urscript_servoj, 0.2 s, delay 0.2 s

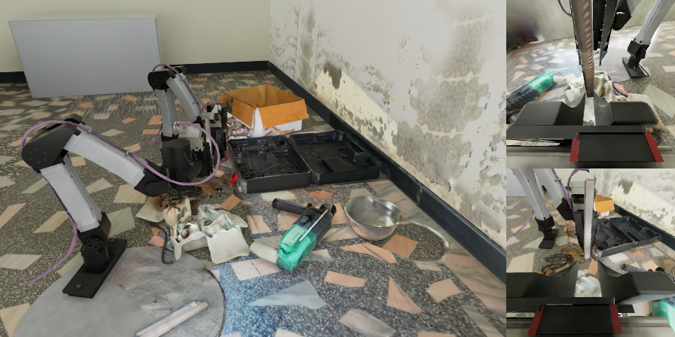R joints 20 77 35 42 -67 -5, 252 -50 243, 4 100 0, 100 -4 9, 40. L joints -25 86 34 52 63 4, 255 21 202, 3 -100 0, -100 -3 -6, 16. Camera 523 -958 729, -12 87 -48, 99 13 0
servoj([0.3566, 1.3374, 0.6161, 0.7301, -1.1725, -0.0801]) # right
rq_move(138) # right
servoj([-0.4428, 1.5097, 0.5947, 0.9147, 1.1009, 0.0637]) # left
rq_move(207) # left

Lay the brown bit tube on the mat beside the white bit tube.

servoj([0.4842, 1.4139, 0.6534, 0.7609, -1.0868, -0.0026]) # right
rq_move(137) # right
servoj([-0.4427, 1.4942, 0.5566, 0.9429, 1.1261, 0.0004]) # left
rq_move(255) # left
